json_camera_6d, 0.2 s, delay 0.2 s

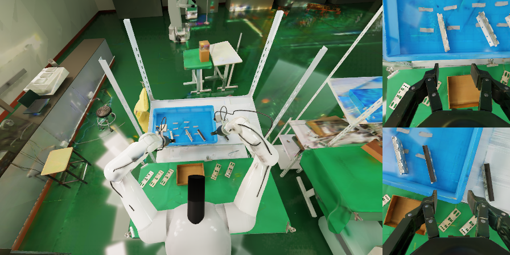R 181 42 1145, -14 13 98, 95 -26 17, 52. L -158 99 1126, 11 7 99, 99 -7 -10, 56. Camera 1373, -3 -62 -78
{"right": {"position": [0.181, 0.042, 1.145], "rotation": [-0.274, -0.957, 0.092, 0.952, -0.256, 0.170], "gripper": 0.052}, "left": {"position": [-0.158, 0.099, 1.126], "rotation": [-0.061, -0.995, 0.080, 0.992, -0.069, -0.103], "gripper": 0.056}}

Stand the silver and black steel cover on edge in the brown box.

{"right": {"position": [0.181, 0.040, 1.145], "rotation": [-0.260, -0.961, 0.094, 0.956, -0.243, 0.163], "gripper": 0.050}, "left": {"position": [-0.173, 0.071, 1.134], "rotation": [-0.145, -0.984, 0.107, 0.988, -0.138, 0.075], "gripper": 0.051}}
